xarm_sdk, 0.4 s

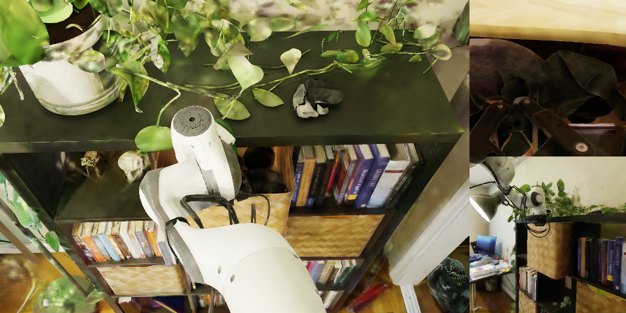R 588 148 221, 21 0 -98, 2 100 1, 73. Camera 41 106 1076, 60 -4 -80, -7 -100 0
arm.set_servo_cartesian([588.0, 147.7, 221.5, 179.7, 12.3, 178.7])
arm.set_gripper_position(706)

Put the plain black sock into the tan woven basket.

arm.set_servo_cartesian([587.0, 149.1, 220.8, 179.7, 12.2, 178.8])
arm.set_gripper_position(371)
